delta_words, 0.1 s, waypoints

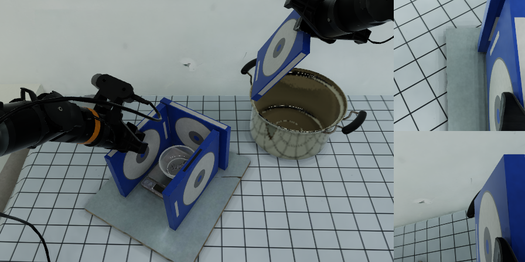R 183 296 510, -20 61 77, 90 42 -11, 15. L -138 470 412, 37 76 54, 84 -1 -55, 15. Camera 620, -2 75 67, 100 3 0

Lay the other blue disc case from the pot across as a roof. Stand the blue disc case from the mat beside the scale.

R left 42 down 4 near 3 tipaway 4 cw 3 tipleft 13 close 15 L left 2 down 8 ccw 1 tipleft 1 open 21
